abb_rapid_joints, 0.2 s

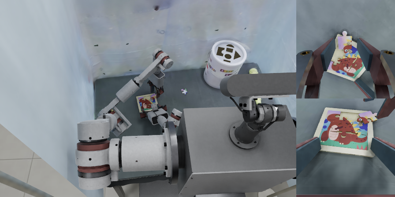R joints 120 -115 -148 -70 -20 73 48, 419 200 11, 70 22 -68, 29 -96 0, 78. L joints -121 -90 140 -94 -25 113 -3, 496 168 40, 0 1 -100, -80 -61 0, 40. Camera -206 237 1112, 53 -2 -85, -4 -100 0
T_ROB_R: MoveAbsJ [120.1,-114.6,-148.2,-70.1,-20.3,72.9,47.9], vmax, fine, tool0;
T_ROB_R: g_MoveTo 78.2;
T_ROB_L: MoveAbsJ [-120.6,-89.5,139.8,-94.4,-25.1,113.3,-2.9], vmax, fine, tool0;
T_ROB_L: g_MoveTo 39.6;

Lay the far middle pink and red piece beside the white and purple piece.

T_ROB_R: MoveAbsJ [120.6,-115.6,-147.0,-68.9,-19.3,74.5,47.2], vmax, fine, tool0;
T_ROB_R: g_MoveTo 78.1;
T_ROB_L: MoveAbsJ [-120.5,-89.4,139.6,-94.6,-25.1,113.4,-3.2], vmax, fine, tool0;
T_ROB_L: g_MoveTo 40.6;
